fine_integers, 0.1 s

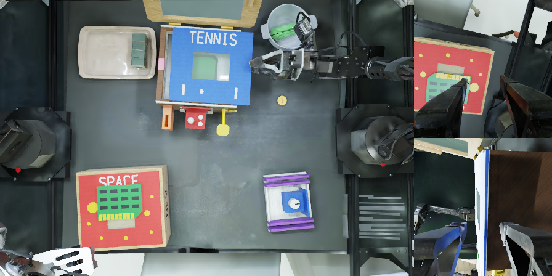R 187 -121 136, 7 99 -12, 0 -12 -99, 38. L -236 265 282, -27 2 -96, -26 96 10, 39. Camera -10 6 886, 3 -2 -100, -1 -100 2
18686,-12146,13593,-16916,504,-609,3800,-23637,26522,28206,3926,-28442,-876,3912

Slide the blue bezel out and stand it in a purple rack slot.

18230,-12141,13238,-15884,639,-440,3336,-23630,26514,28206,3931,-28454,-893,3978
